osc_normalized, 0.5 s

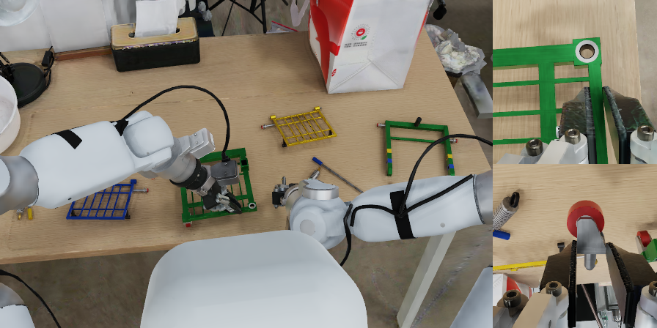R 566 -154 71, 74 4 -67, 2 100 9, 17. L 536 -48 50, 0 -55 -84, -100 -2 1, 8. Camera -122 22 1037, 62 -8 -78, -13 -99 0

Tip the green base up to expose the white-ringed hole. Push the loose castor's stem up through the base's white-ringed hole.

[-0.042, 0.157, 0.030, -0.116, -0.301, 0.444, 1.00, -0.002, 0.163, 0.211, -0.528, -0.010, 0.003, 1.00]
